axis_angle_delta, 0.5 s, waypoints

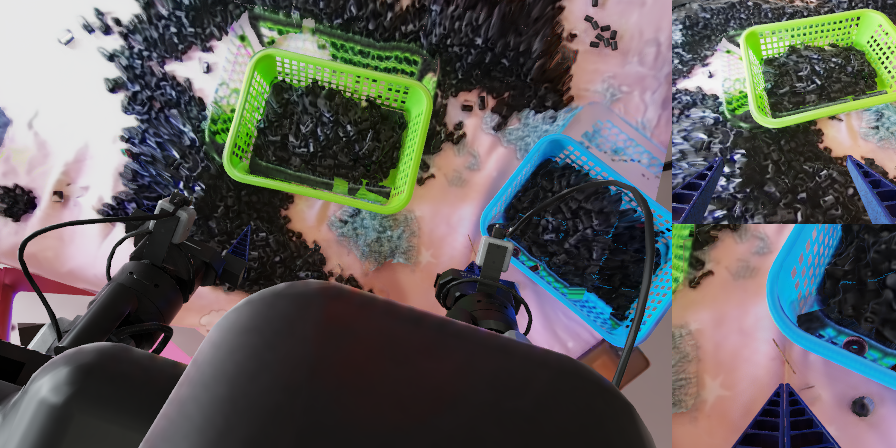R 291 -172 43, 61 5 -79, 8 -100 0, 3. L 235 219 157, 79 -12 -60, -15 -99 0, 103. Camera 139 9 1035, 15 5 -99, 29 -96 0

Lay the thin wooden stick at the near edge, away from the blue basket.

right position: 2.8 0.2 -3.1; rotation: -0.14 -0.14 -0.98 2.6; gripper: 2.1
